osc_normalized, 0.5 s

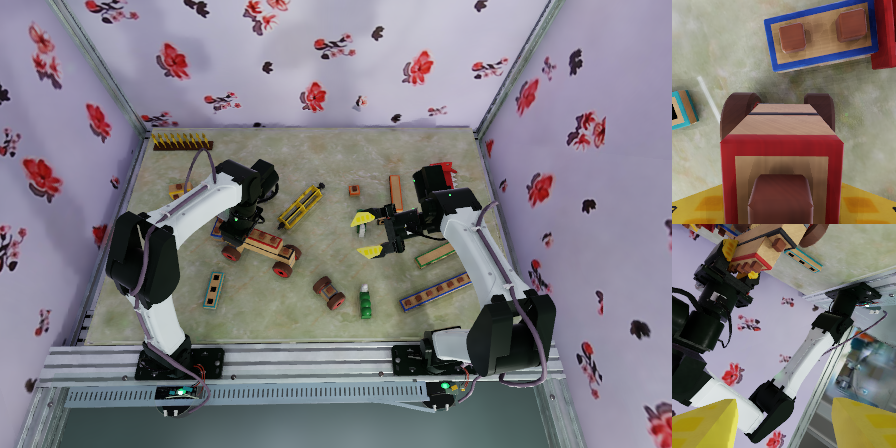R 220 -115 236, -6 92 -38, -86 -24 -44, 48. L 303 180 90, 1 27 -96, 92 -38 -10, 31. Camera -121 -44 912, 48 -3 -88, -2 -100 2

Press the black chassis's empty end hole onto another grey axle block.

[0.000, 0.000, 0.000, 0.000, 0.000, 0.000, -0.03, 0.031, 0.016, 0.012, 0.015, -0.052, 0.011, 1.00]
